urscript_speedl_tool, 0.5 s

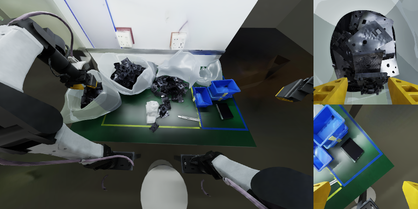R 438 235 122, 29 89 36, 75 2 -66, 94. L -360 348 297, -4 99 10, 99 3 14, 52. Camera 536, -1 88 48, 100 1 0

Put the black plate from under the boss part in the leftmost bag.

speedl(in_tool([0.000, 0.000, 0.000, 0.00, 0.00, 0.00]), a=5) # right
rq_move(0) # right
speedl(in_tool([0.000, 0.001, 0.001, 0.00, -0.01, 0.00]), a=5) # left
rq_move(114) # left
